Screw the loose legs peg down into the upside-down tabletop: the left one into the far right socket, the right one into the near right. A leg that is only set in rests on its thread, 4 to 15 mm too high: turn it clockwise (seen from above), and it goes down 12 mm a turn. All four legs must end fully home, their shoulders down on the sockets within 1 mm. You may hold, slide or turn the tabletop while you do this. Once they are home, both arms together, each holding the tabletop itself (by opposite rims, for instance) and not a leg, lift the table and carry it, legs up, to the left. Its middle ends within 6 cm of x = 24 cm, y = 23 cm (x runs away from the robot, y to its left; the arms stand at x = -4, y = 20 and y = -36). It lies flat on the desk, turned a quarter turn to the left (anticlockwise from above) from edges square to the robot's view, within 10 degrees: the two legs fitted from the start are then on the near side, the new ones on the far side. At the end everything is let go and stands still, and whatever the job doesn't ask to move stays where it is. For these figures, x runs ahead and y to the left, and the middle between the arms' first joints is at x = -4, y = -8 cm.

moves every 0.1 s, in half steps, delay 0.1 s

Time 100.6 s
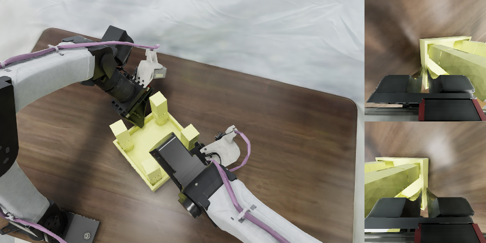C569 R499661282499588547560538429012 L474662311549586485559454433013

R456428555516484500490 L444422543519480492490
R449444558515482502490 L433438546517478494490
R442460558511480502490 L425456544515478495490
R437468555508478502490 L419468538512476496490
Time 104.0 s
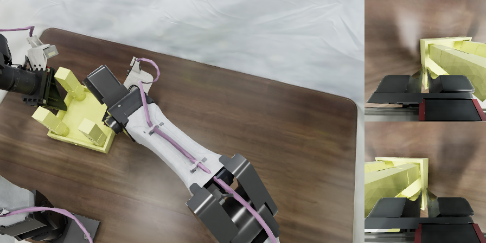C569 R456665314473586543588540475012 L419665325548586519587457475012

R493498503 L496502502
R493498503 L496502502
R495498501 L496502502
R495498501 L496502502
R495498501 L496502502
R495498501 L496502502
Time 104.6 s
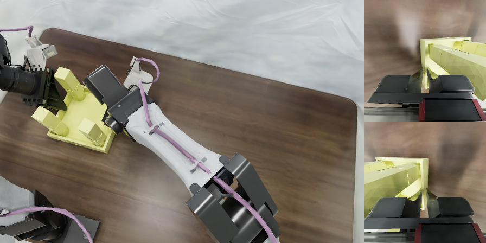C569 R456665314473586543588540476012 L419665325548585520587457476012

R496498500
R496498500
R497498501
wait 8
R513516498500502493517 L503494502504500498517
R529534499499502483517 L508486502503500495517
R529534499499500483514 L508486502503500495514
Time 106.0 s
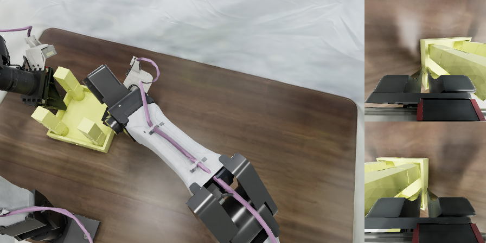C569 R455665314471585543588542476020 L418665325548585521587457476021

R533534496500500481500 L510484503
R525506494499500486500 L495474504501500498500
R518482490501498491500 L480462502
R516452484503498495500 L466438503503500502500
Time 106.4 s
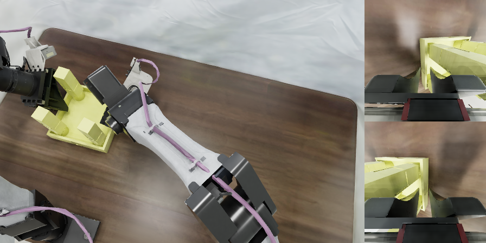C569 R455666314472586542588541475028 L418664324549585519586455477028

R512422479504498500500 L454418510509502505500
R529384459 L454402503510502506500
R543354444508498498500 L453392500515502506500
R539382458509498496500 L465414507518504509500
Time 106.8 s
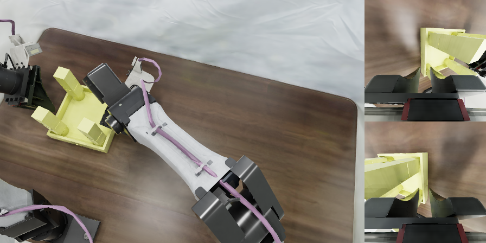C569 R457659310471587540587542474028 L413656320551585515585452480028

R527426479509498496500 L476440516520504510500
R522480483503498490500 L491462515514504508500
R522508483499498486500 L496468511510502506500
R522506483499498486500 L496468511509500505500
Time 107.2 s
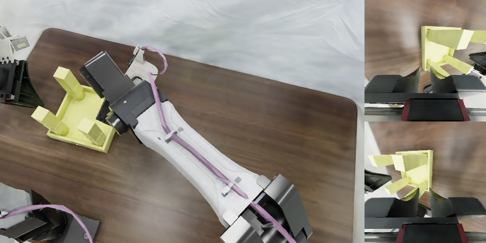C569 R459645309467584544585546475028 L410650320550585517586454478028

R521504485501498487500 L496468511509500505500
R515500490503498490500 L496472511509500505500
R510494494504498493500 L496480507507500504500
R507486497505498496500 L499492502
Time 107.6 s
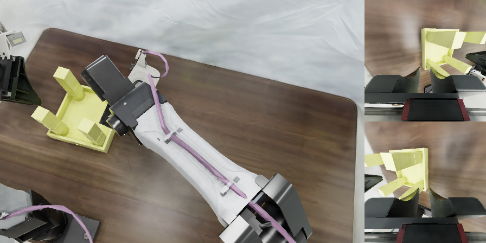C569 R461648307471586542587542474028 L409647321549585520587456476028

R504482500
R502484501
R500492500
hold
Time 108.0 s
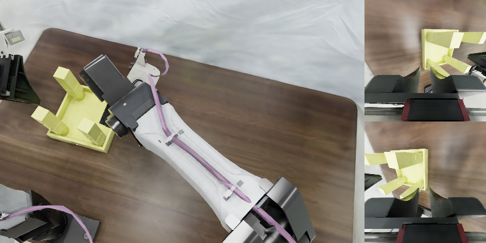C569 R461646307472586544588541475028 L409646321548585521587457475028

hold
R500504500
hold
hold
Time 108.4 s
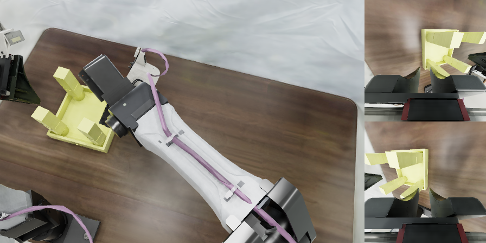C569 R461646307472585544588541475028 L409646321548585521587457475028

hold
hold
hold
hold
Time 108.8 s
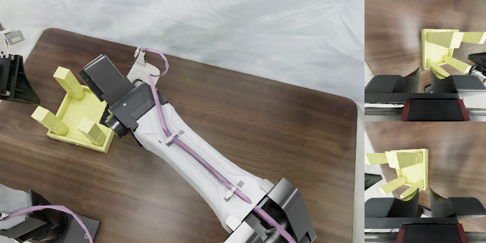C569 R461646307472585544588541475028 L409646321548585521587457475028

hold
hold
hold
hold
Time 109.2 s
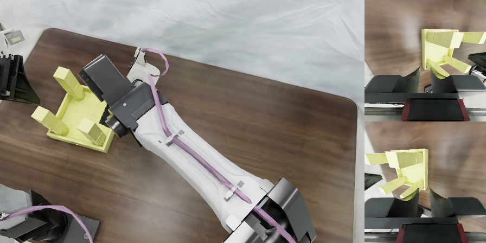C569 R461646307472585544588541475028 L409646321548585521587457475028

done
